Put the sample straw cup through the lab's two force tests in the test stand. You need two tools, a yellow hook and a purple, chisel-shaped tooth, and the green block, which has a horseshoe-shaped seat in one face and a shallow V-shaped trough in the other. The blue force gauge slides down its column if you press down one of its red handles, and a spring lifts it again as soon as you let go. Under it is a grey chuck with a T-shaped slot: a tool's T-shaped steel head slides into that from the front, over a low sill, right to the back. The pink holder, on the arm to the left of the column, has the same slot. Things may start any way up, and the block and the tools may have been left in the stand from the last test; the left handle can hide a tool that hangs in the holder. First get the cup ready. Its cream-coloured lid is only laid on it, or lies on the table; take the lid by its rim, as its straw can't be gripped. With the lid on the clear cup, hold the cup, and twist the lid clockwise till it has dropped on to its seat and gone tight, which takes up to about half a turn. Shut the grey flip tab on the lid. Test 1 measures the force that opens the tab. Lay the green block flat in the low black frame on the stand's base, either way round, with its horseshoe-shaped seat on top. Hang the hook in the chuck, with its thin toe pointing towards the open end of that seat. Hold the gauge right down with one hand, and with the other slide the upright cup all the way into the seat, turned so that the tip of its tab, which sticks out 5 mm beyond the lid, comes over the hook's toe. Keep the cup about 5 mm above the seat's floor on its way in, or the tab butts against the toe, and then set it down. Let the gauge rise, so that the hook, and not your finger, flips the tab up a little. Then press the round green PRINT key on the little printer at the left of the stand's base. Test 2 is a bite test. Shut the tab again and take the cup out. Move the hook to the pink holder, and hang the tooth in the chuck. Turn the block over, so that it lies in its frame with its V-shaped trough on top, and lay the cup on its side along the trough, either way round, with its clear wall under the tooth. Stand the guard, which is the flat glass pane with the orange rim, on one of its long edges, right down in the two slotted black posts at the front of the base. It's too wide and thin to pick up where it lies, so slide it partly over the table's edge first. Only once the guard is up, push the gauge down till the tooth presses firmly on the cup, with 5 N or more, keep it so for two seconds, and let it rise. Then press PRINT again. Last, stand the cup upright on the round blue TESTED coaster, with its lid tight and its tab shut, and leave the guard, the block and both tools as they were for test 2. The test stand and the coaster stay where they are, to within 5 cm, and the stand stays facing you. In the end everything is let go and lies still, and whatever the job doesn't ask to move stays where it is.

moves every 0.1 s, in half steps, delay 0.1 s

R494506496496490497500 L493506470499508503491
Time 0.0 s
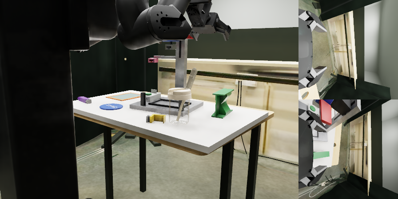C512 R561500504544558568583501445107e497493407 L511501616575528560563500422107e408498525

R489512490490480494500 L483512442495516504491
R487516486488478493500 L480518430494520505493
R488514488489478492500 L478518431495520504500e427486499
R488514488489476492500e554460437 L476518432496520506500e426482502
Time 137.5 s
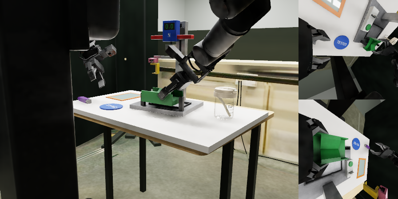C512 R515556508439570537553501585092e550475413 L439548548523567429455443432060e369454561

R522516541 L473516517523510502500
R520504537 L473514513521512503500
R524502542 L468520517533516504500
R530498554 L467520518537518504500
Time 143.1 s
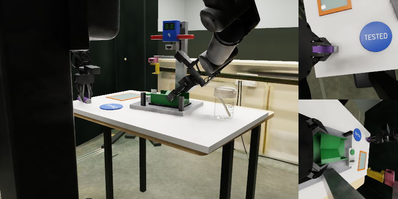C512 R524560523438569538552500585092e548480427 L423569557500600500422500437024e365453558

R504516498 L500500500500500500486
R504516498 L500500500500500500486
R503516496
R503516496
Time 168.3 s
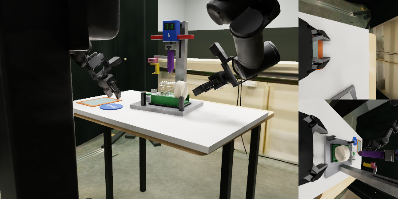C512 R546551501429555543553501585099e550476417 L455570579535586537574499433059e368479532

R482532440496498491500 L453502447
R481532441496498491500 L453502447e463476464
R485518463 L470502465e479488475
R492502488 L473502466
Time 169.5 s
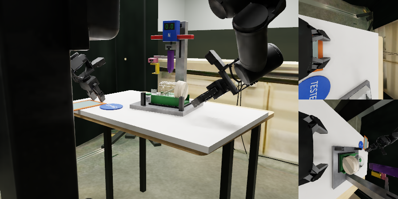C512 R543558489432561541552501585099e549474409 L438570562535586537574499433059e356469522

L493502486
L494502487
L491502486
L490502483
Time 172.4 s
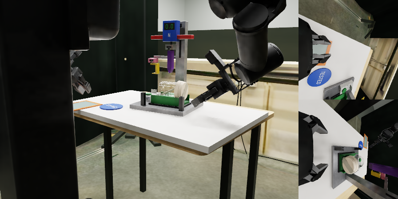C512 R543557489432561541552501585099e549473409 L424557555547575546586474455034e346453504

L457480489501474475500
L457484489501474473500
L457488489501474473500
L459492488501474473500
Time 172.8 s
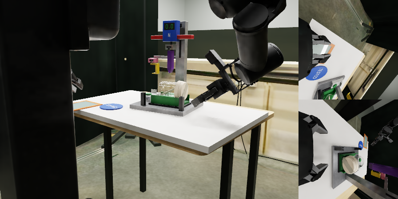C512 R543557489432561541552501585099e549473409 L414553552552564557585455473034e347450490

L461494488500476471500
L460498486500478471500
L460500486500478471500e523510456
L464504484501478471500e524516462
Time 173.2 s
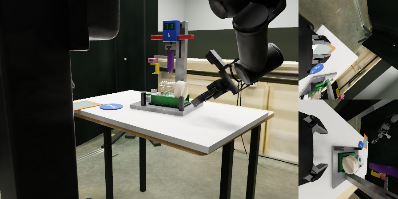C512 R543557489432561541552501585099e549473409 L407553548555555563578439486034e350451482

L464506489503480470500
L465512486502482468500
L465516483501482469500
L466518485501482469500
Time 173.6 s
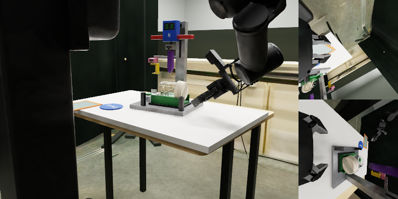C512 R543557489432561541552501585099e549473409 L399555544557541571562422495034e355454476

L466518485502484468500
L466520485504484467500e516540515
L467522487502484468500e516542519
L475526485501488469500
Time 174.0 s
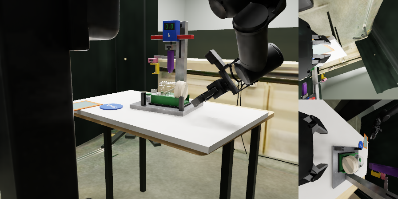C512 R543557489432561541552501585099e549473409 L390559539556525579539408502034e360463477

L474526488502486468500
L480530492505488469500
L490532498504492471500
L497528504503494479500e529552542
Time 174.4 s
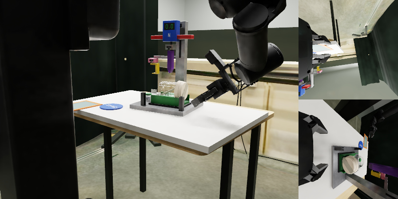C512 R543557489432561541552501585099e549473409 L386563535554512584519402502034e365472480

L503524505504496485500
L509520505503502488500
L509518509503500488500
L506516508502500490500
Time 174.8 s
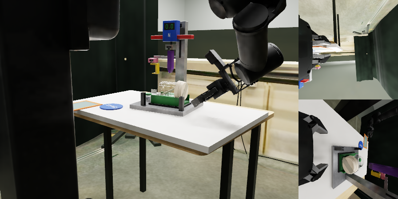C512 R543557489432561541552501585099e549473409 L385568535553504585506400501034e372482488

L508516507502500490500
L507514506504498489500
L509514509503498492500
L511510508
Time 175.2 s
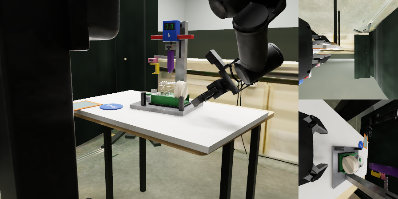C512 R543557489432561541552501585099e549473409 L385571535552500585499400500034e379488494

L508504507
L506500504
L506498504
L507498506
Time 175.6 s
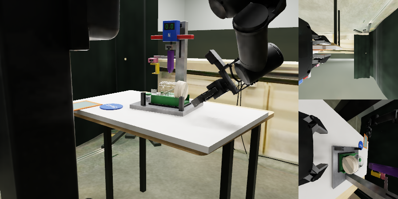C512 R543557489432561541552501585099e549473409 L385571535552500585499400500034e381490496

L504500505
L503500505
L504500505
L507498506
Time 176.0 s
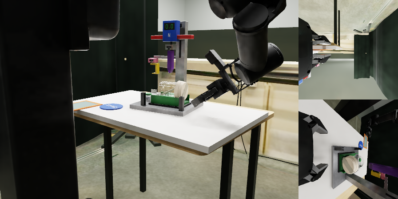C512 R543557489432561541552501585099e549473409 L385571535552500585500400500034e381490496

L507500506
L504498505
L504500505
L504500505
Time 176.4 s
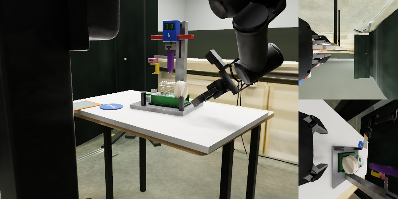C512 R543557489432561541552501585099e549473409 L385571535552500585499400500034e381490496

L504500505
L507498506
L506498504
L504498505
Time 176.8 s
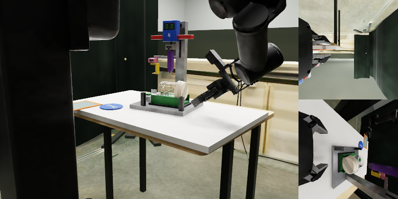C512 R543557489432561541552501585099e549473409 L385571535552500585499400500034e381490496

L504500505
L504500505
L505500506
L507500506
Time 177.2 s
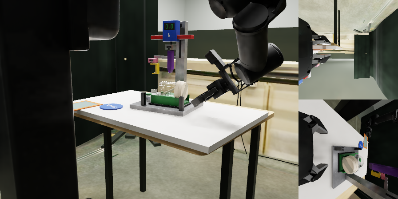C512 R543557489432561541552501585099e549473409 L385571535552500585499400500034e381490496

L507500506
L506498504
L506498504
hold
hold
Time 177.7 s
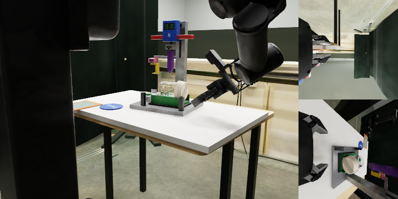C512 R543557489432561541552501585099e549473409 L386571535552499585499400500034e381490496

hold
L521498501502508499500
L539498499502514499500
L528498498500510500500
L522496496500508500500
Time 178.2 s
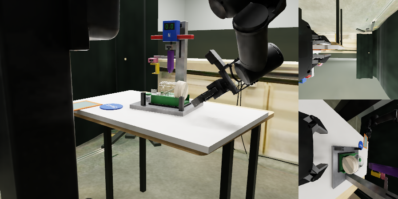C512 R543557489432561541552501585099e549473409 L391571535557499582499400499034e379489495

L525496497500510500500
L528496498502510499500
L519498498502506499500
L516500497500504500500
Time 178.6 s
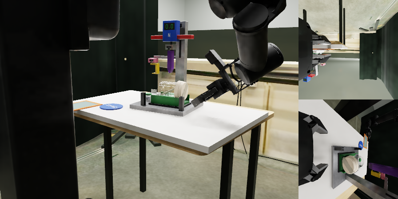C512 R543557489432561541552501585099e549473409 L395571535561498579499400499034e377487493

L517500499500506500500
L516498497500506500500
L515500499500506500500
L514500498
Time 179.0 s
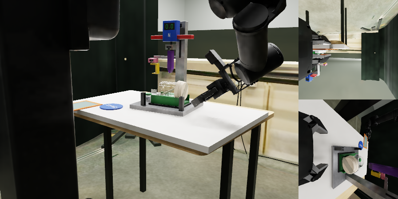C512 R543557489432561541552501585099e549473409 L398571534564499577499400499034e377487493

L510500502500502500466
L506498504500502500466
L503498501500502500478
hold
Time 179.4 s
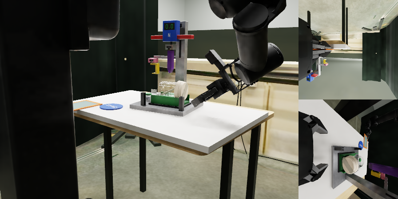C512 R543557489432561541552501585099e549473409 L399571534565499576499400499004e375485492

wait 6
L500472500
L503446501503500501497
L507434497510508506497
L522438496516514510497
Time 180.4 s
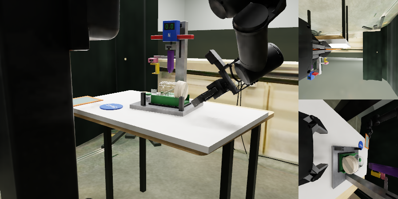C512 R543557489432561541552501585099e549473409 L401562534568498573501400496004e368479489

L534444497521520512497
L539450497525522515497
L539452499525524515497
L541452498525524515497
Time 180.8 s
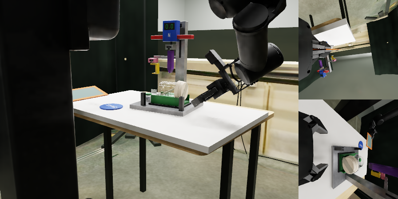C512 R543557489432561541552501585099e549473409 L409552534579494560509403478004e361471487

L544454499525524515497
L545454496525522515497
L548456495527524514497
L549456492526524512497
